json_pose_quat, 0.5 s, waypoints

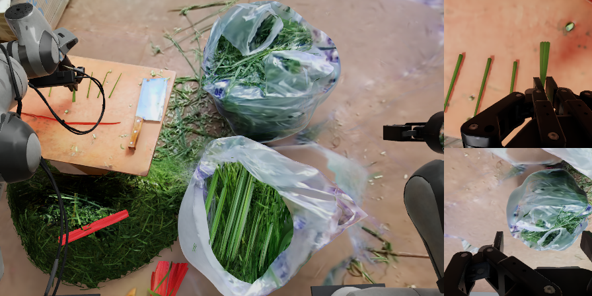R 351 -433 791, 48 2 -88, -2 100 1, 88. L 714 425 433, 0 -1 -100, -9 100 -1, 10. Camera 38 -48 1460, 39 -1 -92, -3 -100 -1
{"right": {"position": [0.351, -0.433, 0.791], "rotation": [0.245, -0.009, 0.969, 0.008], "gripper": 0.088}, "left": {"position": [0.714, 0.425, 0.433], "rotation": [0.002, 0.043, -0.999, 0.004], "gripper": 0.010}}

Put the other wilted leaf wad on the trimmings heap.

{"left": {"position": [0.510, 0.407, 0.459], "rotation": [0.000, 0.025, -1.000, 0.000], "gripper": 0.000}}
